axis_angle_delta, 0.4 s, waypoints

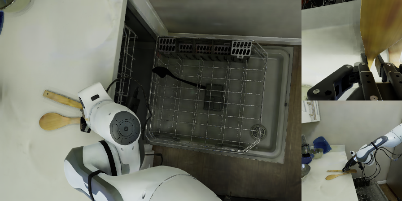R 505 435 22, 18 66 -73, -96 28 1, 19. Camera 455 0 856, 8 25 -96, 3 -97 -25

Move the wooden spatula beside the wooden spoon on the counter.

position: 0.3 0.3 -0.2; rotation: 0.68 -0.23 -0.69 1.3; gripper: 3.3
